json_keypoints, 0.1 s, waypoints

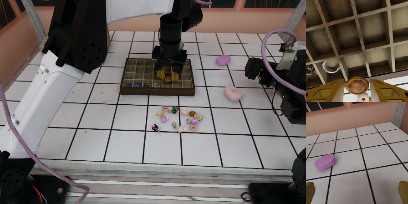R 362 -337 101, 97 -11 -22, -13 -98 -11, 93. L 350 -27 64, 3 -2 -100, -22 -98 1, 24. Camera -151 4 468, 69 3 -72, 3 -100 -1
{"right": {"points": [245.5, -324.3, 127.6, 369.3, -281.6, 106.8, 354.1, -392.8, 94.4]}, "left": {"points": [346.5, -25.3, 183.8, 345.2, -48.6, 64.1, 354.7, -6.0, 63.6]}}

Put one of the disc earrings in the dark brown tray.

{"right": {"points": [245.5, -324.3, 127.8, 369.4, -281.5, 107.2, 354.2, -392.8, 94.7]}, "left": {"points": [353.7, -26.0, 184.9, 352.5, -48.0, 65.1, 358.8, -6.2, 64.8]}}
